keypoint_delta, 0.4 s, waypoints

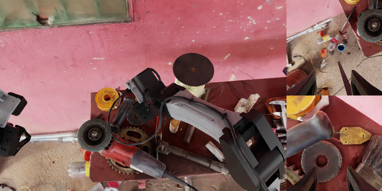R -15 792 394, -29 90 33, 77 1 64, 40. L -322 602 231, 15 92 37, 94 -2 -34, 48. Camera 844, -2 87 49, 100 2 0

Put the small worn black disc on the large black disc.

R497521510504501500496501495 L500500500496500501504500499
